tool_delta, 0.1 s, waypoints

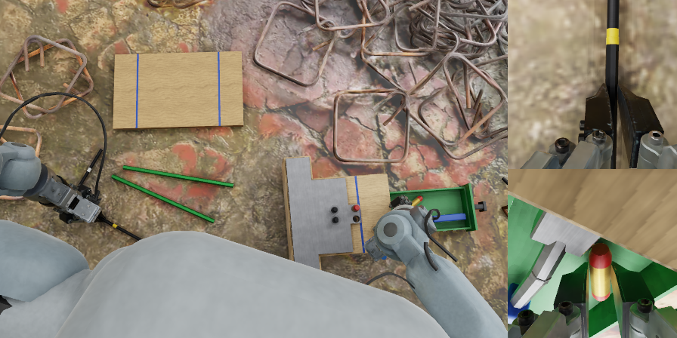R 383 1149 124, 37 88 29, -62 0 79, 15. L -373 1162 95, 30 92 -24, -47 -8 -88, 8. Camera 1174, 0 98 18, 100 0 0

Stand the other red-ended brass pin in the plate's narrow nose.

R501501499499501500485 L500500500501500500492
